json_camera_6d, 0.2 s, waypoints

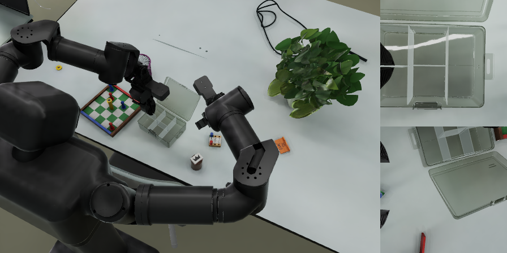R 61 -23 1291, -20 14 97, 82 -51 25, 55. L -155 -59 1384, 13 59 79, -61 68 -41, 1. Camera 1236, 0 -51 -86
{"right": {"position": [0.061, -0.023, 1.291], "rotation": [-0.533, -0.846, 0.014, 0.821, -0.514, 0.250], "gripper": 0.055}, "left": {"position": [-0.155, -0.059, 1.384], "rotation": [0.784, 0.426, -0.451, -0.606, 0.682, -0.409], "gripper": 0.001}}

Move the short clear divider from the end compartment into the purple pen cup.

{"right": {"position": [0.057, -0.008, 1.281], "rotation": [-0.554, -0.830, 0.071, 0.814, -0.521, 0.257], "gripper": 0.056}, "left": {"position": [-0.152, -0.070, 1.364], "rotation": [0.781, 0.427, -0.455, -0.609, 0.682, -0.405], "gripper": 0.000}}
